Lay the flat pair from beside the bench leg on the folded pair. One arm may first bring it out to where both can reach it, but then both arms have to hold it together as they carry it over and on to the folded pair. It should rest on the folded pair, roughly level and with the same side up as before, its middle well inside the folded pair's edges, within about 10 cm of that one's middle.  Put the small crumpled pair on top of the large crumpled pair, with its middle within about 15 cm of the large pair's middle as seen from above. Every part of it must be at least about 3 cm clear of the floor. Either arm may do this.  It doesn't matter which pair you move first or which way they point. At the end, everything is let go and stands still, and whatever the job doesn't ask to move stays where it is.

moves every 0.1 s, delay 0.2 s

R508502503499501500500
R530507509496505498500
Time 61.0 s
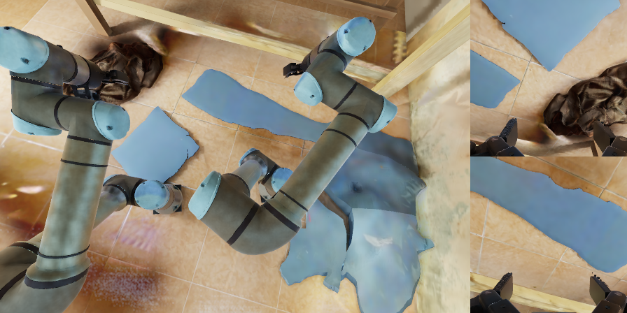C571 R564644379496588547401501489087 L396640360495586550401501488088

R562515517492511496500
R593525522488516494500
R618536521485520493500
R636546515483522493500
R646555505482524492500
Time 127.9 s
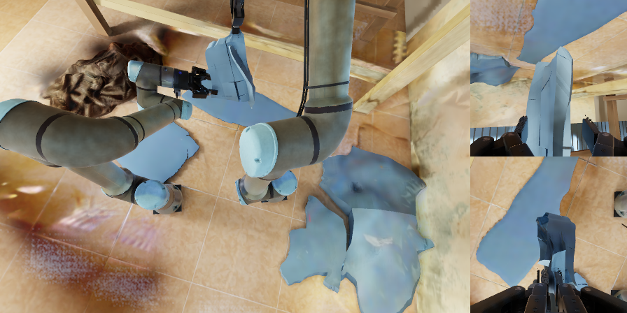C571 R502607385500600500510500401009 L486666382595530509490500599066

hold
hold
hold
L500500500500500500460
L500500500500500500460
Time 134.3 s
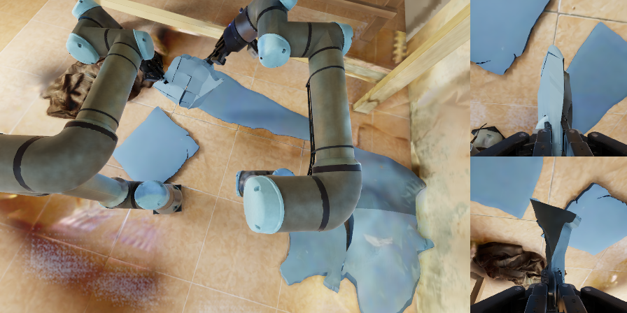C571 R479635382436576510485500401009 L430670389553585491516500599012

R490512497501502506492 L484503502501502505490
R490512497501502505492 L484502501501502505490
R490512497501502505492 L484502502501502505490
R490513497501502505492 L485502502501502505490
R490513497500502505492 L485503502501502505490
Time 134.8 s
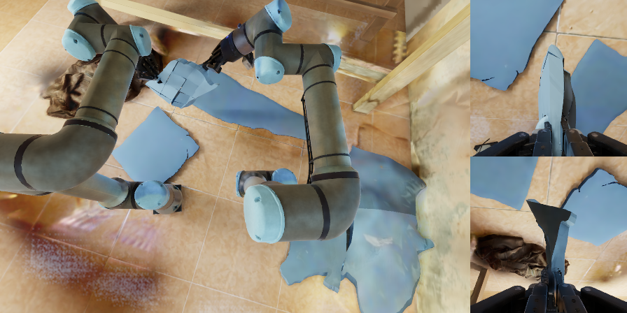C571 R474641381430570513481500402009 L423671389545589491519500598012

R489512497500502505492 L485503501501502505490
R489512497501501505492 L485503501501502505490
R489512497501501505492 L485502501501501505490
R489512497501501505492 L486502502501501504490
R489512496501502505492 L486503502501502504490
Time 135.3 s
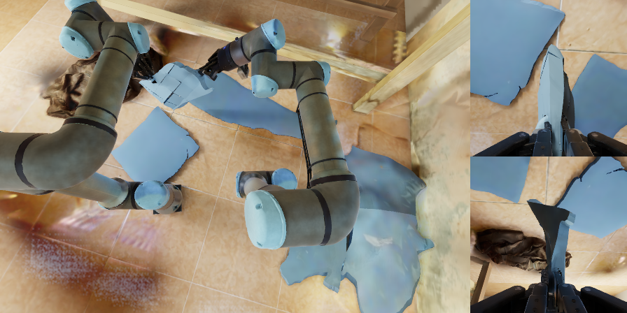C571 R469647380425565516479500402009 L416673390538592491522500598012

R489512496501502505492 L486503502501502505490
R489512497501502505492 L485503501501502505490
R489512497501502505492 L486502501501501505490
R489512497501502504492 L487502502501502504490
R490512497501501504492 L488502502501501504490
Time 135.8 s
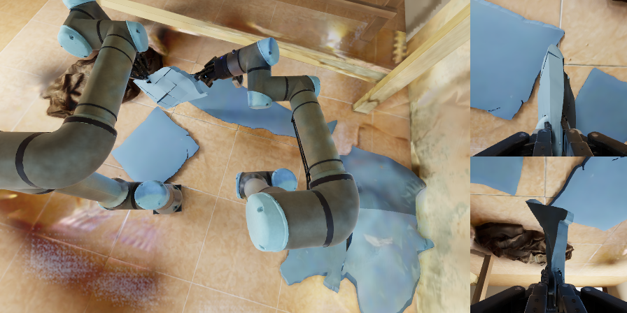C571 R465652379421558520476500403009 L410674391530595492524501597012

R491511498501501504492 L489502502501502503490
R492510498500501504492 L489502501501501503490
R492508498500501503492 L490502501501501503490
R493508498 L491501501
R494507498501501502492 L493501501501501502490
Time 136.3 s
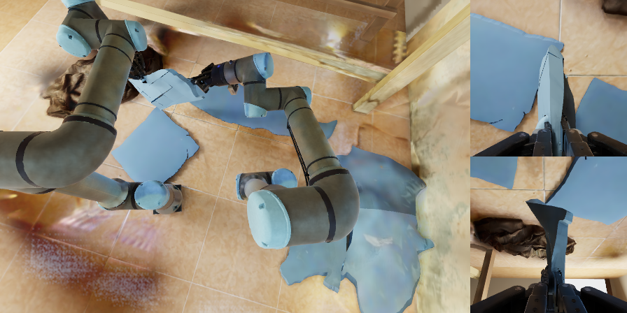C571 R460657378418553523473500404009 L405675392525597493527501596012

R494507499 L493501500
R495506499500501502492 L494501501501501502490
R495506499500500502492 L494502500500501502490
R496505498 L495502500
R496505499500500502492 L496502500500501502490
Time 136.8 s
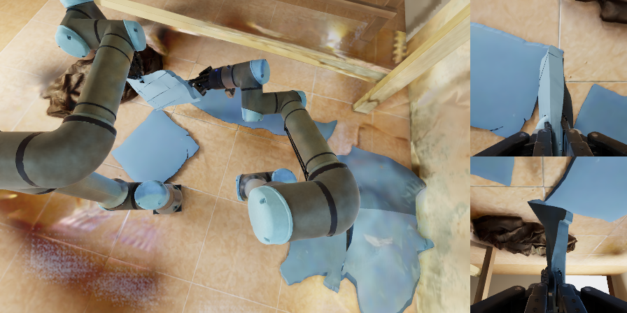C571 R458659377417550524472500404009 L401676392521597494528500596012

R496504499 L496500500
R498503499 L497500500
R498503499500501501492 L498500500
R498503499 L498500500
R497503499 L497500500501500501490
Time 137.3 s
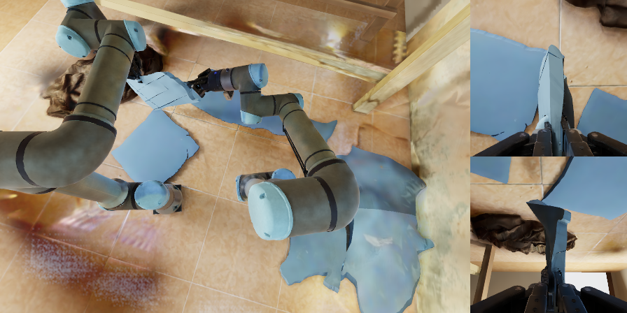C571 R456661377416548524472500404009 L400676392519598493529501596012

R498503499 L497500500
R498503500 L497501500
R498503500500500501492 L498500500
R498503499 L498500500500501501490
R498503499 L497500500
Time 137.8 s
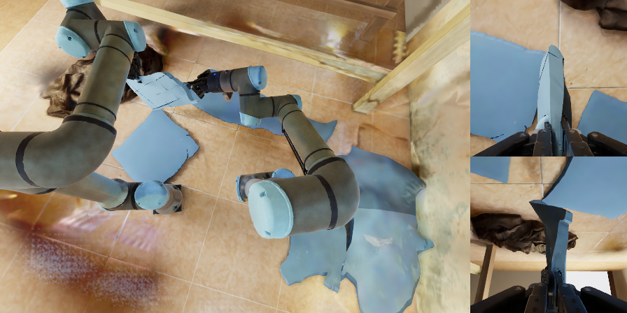C571 R455662377416548525471500404009 L399676393518598494529500596012

R498503499 L497501500
R498503500500501501492 L498501500
R498503499 L498501500500500501490
R498503500 L498500500
R498503499 L497500500
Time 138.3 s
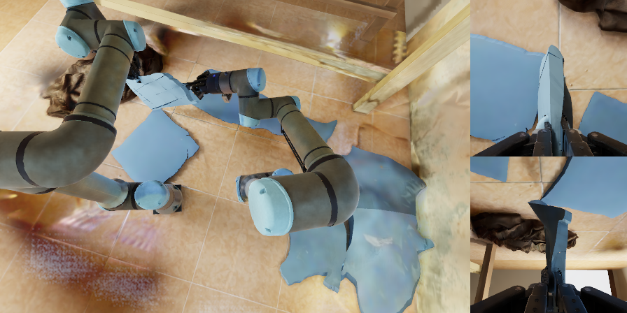C571 R455663377415546526471500404009 L398677393517598494530501596012

R499502500
hold
hold
hold
hold
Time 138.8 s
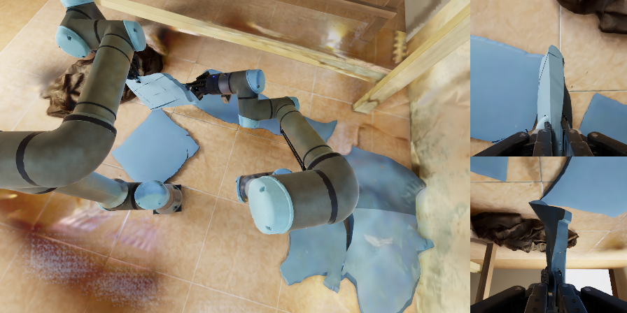C571 R454663377415546526470500404009 L397677393516598494530501596012

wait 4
R498504495501498500492 L499504496502500500490
R497508491502497500492 L498508492503500500490
R496511487503496500492 L497511489504501499490
R496510487503496499492 L497510489503501499490
R496510487503496499492 L497510489503500499490
R496510487503495499492 L497510488503500499490
R496510488503496499492 L497510489503500499490
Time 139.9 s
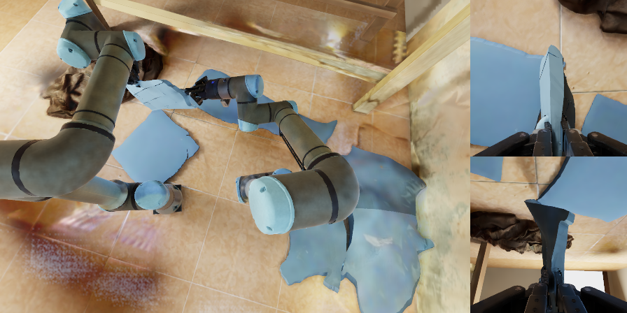C571 R453667373414546524474503403009 L396680390517599498530497595012

R496510488503496499492 L497510489503501499490
R496508487503496499492 L497508488504500499490
R496507486504495498492 L496506487504500499490
R495505484504494498492 L496504486504500499490
R495505484504495498492 L496504487504501499490
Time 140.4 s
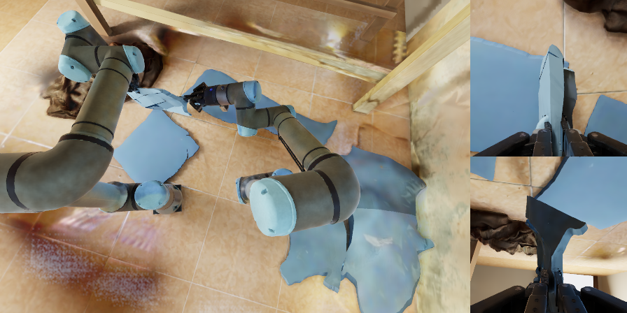C571 R451671367414546520481507402009 L395685385518598502531492595012

R495504484503495498492 L496504486504501499490
R495504485503495498492 L496504487504500499490
R495505485503495498492 L496504486504500499490
R497503490503496499492 L498503491503500499490
R497504489503496498492 L498504491503501499490
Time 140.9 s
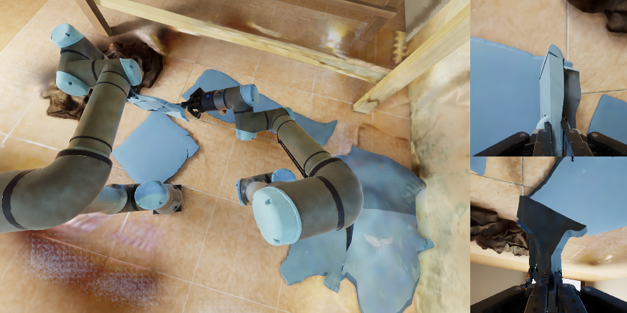C571 R449674360414548516489513401009 L393687379520598508531486594012

R497504489503496497492 L498504490503500499490
R495506485503495497492 L496506487504500499490
R495506485503495497492 L496505487504500499490
R495506485503495497492 L496506487504501499490
R496506485503495497492 L497505487504501499490
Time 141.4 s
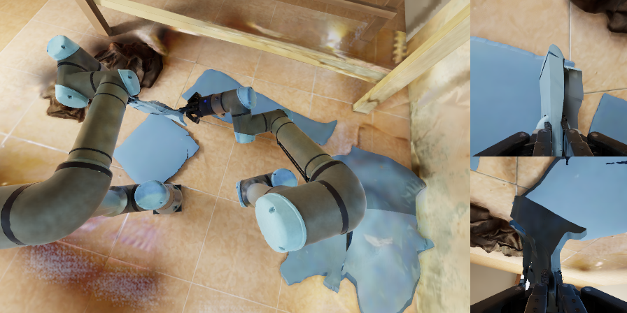C571 R447676354415551511498518402009 L391689373522597514531480593012

R496506486503495498492 L497505487504500499490
R496507486503495497492 L497505488505500499490
R495507486504495497492 L497506488505500499490
R496508486504495496492 L497507488504501499490
R496507486504496497492 L497507487504501499490
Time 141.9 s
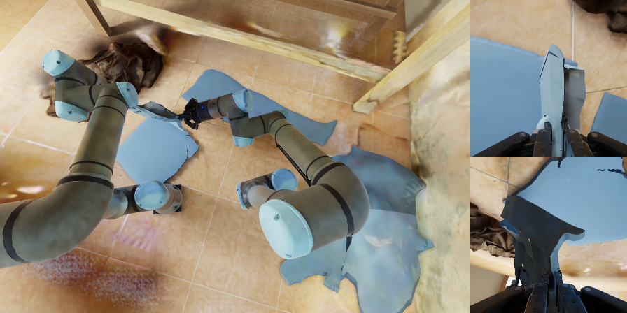C571 R445679348416554508505522403009 L390691368523595519531474592012

R496508486503496496492 L497507487504501499490
R495508486503495497492 L497507488504500499490
R495508487503495497492 L497507488504500499490
R496508487503495497492 L497507489504500498490
R496509487503496496492 L497508488504500498490
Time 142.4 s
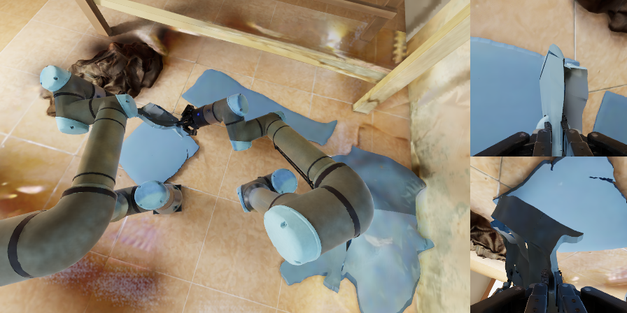C571 R443683341419559504515527405009 L388694363525593525531467589012

R496510487503496495492 L497508489504500499490
R495509487503496496492 L497508488504500499490
R496509488503496496492 L497508489505501499490
R496509488503496496492 L497508489504501499490
R496510488503496496492 L497508489504501499490
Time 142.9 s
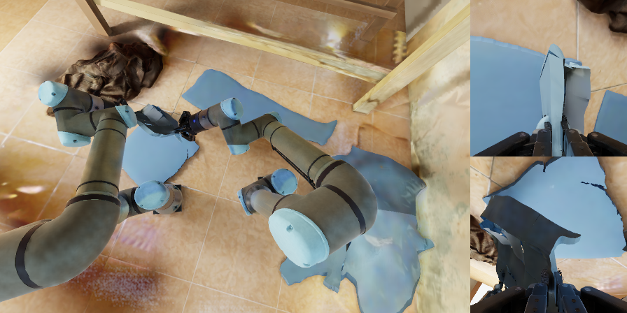C571 R441687335423564502523530407009 L386698358527591531531461587012

R496510488503496496492 L497508489504500499490
R496510489503496496492 L497509489504500499490
R496511489502496495492 L498509490504500499490
R495510489502496495492 L498510490504500499490
R496511489503496495492 L498510490504500499490
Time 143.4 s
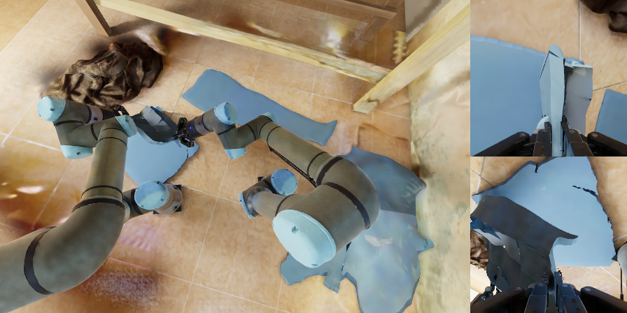C571 R439692330427569500531532410009 L385702353528589537531455584012

R496511489503496496492 L497509490504500499490
R496510489503496496492 L497509490504501499490
R497507493502497497492 L499506493503501500490
R497507493502498497492 L499507493503500500490
R497509493502498496492 L499508493503500499490
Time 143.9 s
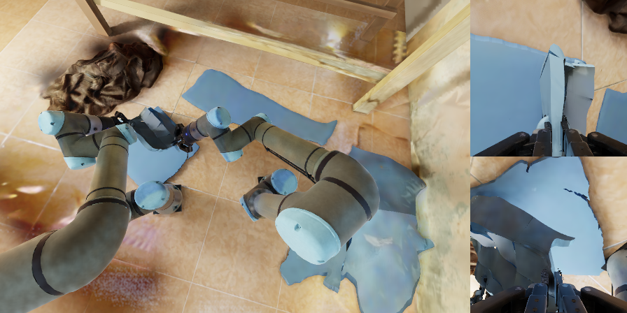C571 R437697324433574498539533414009 L383706349530586542531450581012

R496511490502497495492 L498511491504500499490
R496511491503497495492 L498511491504501499490
R496512491503497495492 L498511491504500499490
R496512490503497495492 L498511491504500499490
R496512491502497495492 L498511491504500499490
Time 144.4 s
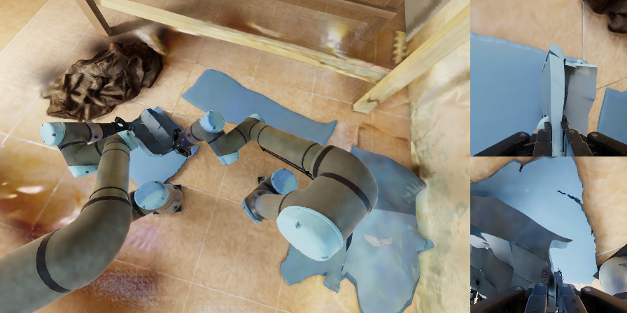C571 R436702321438579498544533417009 L382709345531583547531445578012

R497508493501498497492 L499508493
R497509494502498497492 L499508493502500499490
R497510493502498496492 L499509494503500499490
R497513492502497495492 L498512492504500499490
R497513492502497495492 L499512492504500499490
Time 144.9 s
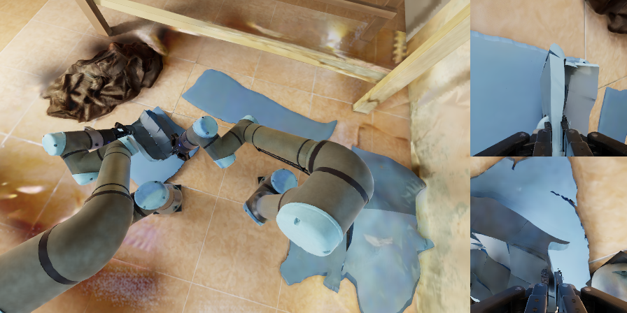C571 R434707317444583498550532419009 L381713342532580551530441575012

R497514492502497495492 L499512492503500499490
R496514491503498495492 L498512492504500499490
R496513492502498495492 L498512493504501499490
R497510493502498496492 L499509494503501499490
R498510494501498496492 L499509495502500500490
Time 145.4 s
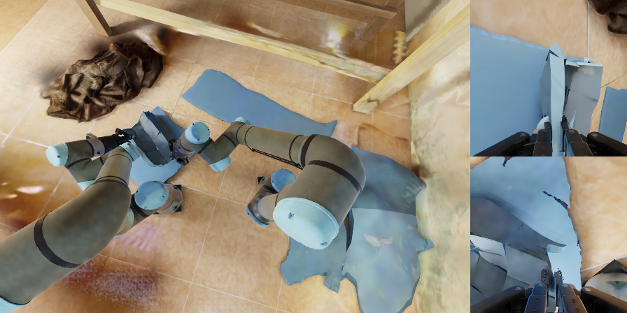C571 R433713313451587499555530423009 L380719339533576556529436571012

R498512494502498495492 L499510494503500500490
R497514493502498494492 L499512493504500499490
R497515493502498494492 L499511494504500499490
R498514493502499495492 L499511494503500499490
R498513494502499496492 L499511495503500500490
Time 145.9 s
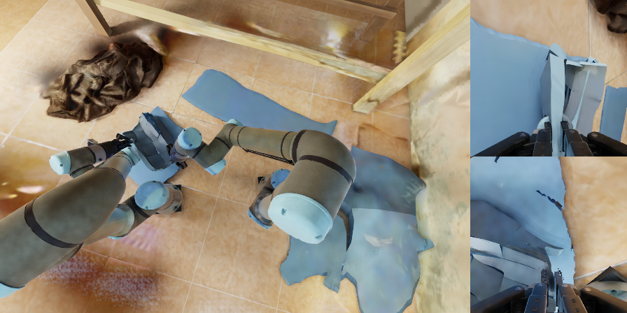C571 R432718310457590500560528425009 L380723337534573559529432568012

R498511494502499496492 L499510495503500499490
R498511495501498496492 L499509496
R498510495501498496492 L499508495502500499490
R499509495501499497492 L499507496
R499508495501499497492 L500506497502500500490
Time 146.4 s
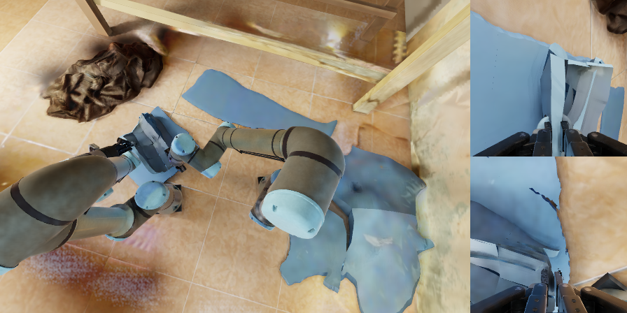C571 R431724308464593502563526427009 L379727335535570563528428564012

R499508496 L500506498
R500508497500499497492 L500506497502500500490
R500507497 L500505497
R500506497500500497492 L500505498502500499490
R500505497 L500504498
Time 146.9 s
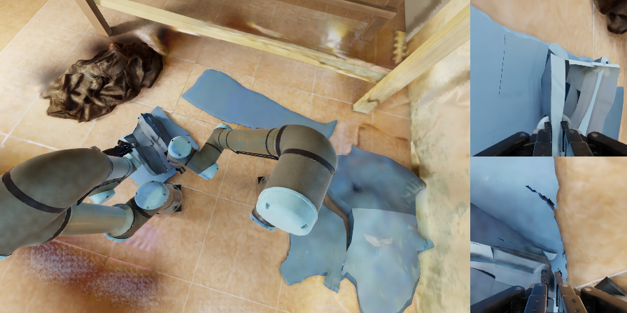C571 R430727307468595503565525428009 L379730333535568564528427562012

R500505497501499498492 L500504498
R500505497 L500503498
R500505497 L500504498501500500490
R500504497500500498492 L500503498
R501504497 L500503498
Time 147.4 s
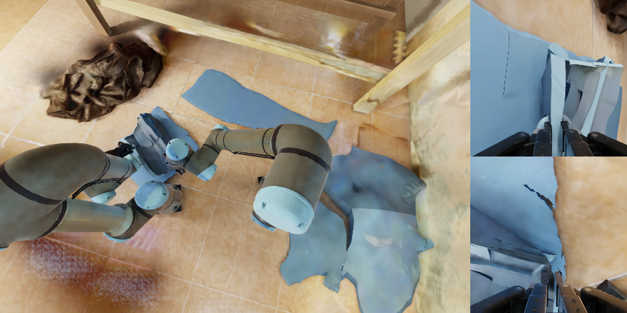C571 R430729306470595504566524429009 L379731333536566565527425561012

R501504497 L501502499
R501505498 L500503499
R501505497500499499491 L500503499
R501505497 L500503498501500500490
R501505497500499498491 L501502499
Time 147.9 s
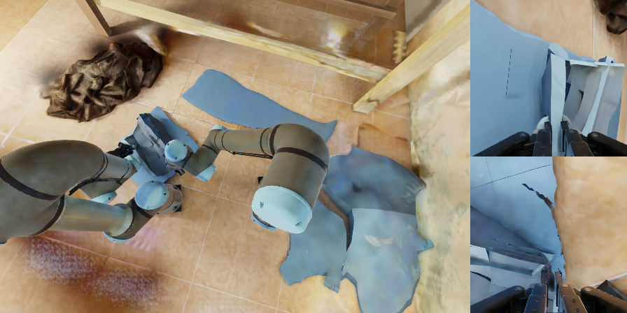C571 R429730306471596505566524429009 L378732333536566566527425560012

R501506497 L501503498
R502506498 L501503499
R503507498499500498492 L501503498
R503507498 L501503498501500499490
R503507498 L501502498
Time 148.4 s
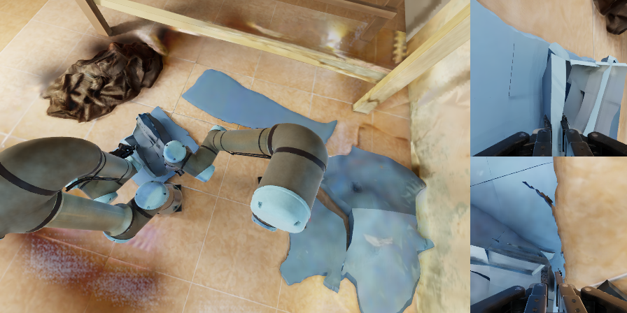C571 R429731305472596505567524429009 L378733332536565567528424559012

R503507498 L501502499
R500500500500500500491 L500500500
R500500500
hold
R501497500
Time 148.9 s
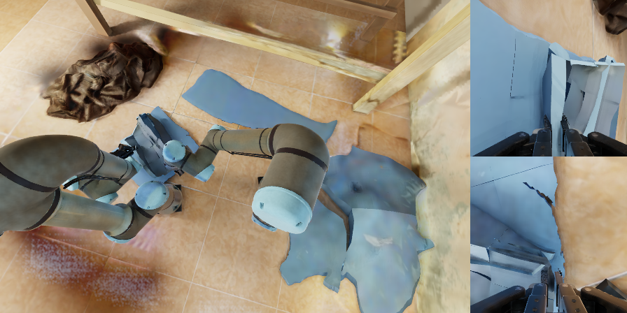C571 R429730305472596505567523429009 L378734332536564568527423558012

hold
hold
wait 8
R500494501500501501492 L501497501
R500489503500501503492 L501493502498500499490
R501484504500501504492 L501491503497500499490
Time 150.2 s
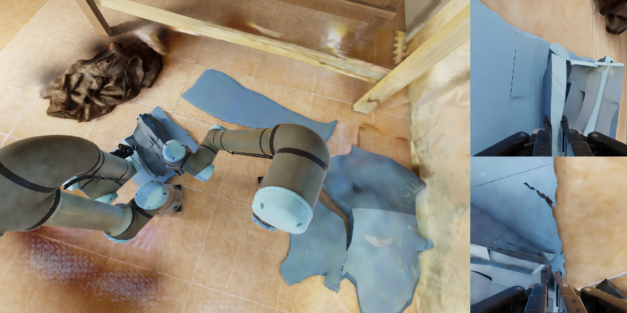C571 R429729305472596505567523429009 L378734332536564568527423558012

R500484505500501504492 L500490504497500498490
R500483505499501504492 L500491504497500499490
R500483506499502504491 L500490504497499498490
R500483506500502504492 L501490504497499499490
R500483506500502504492 L501490503498499498490
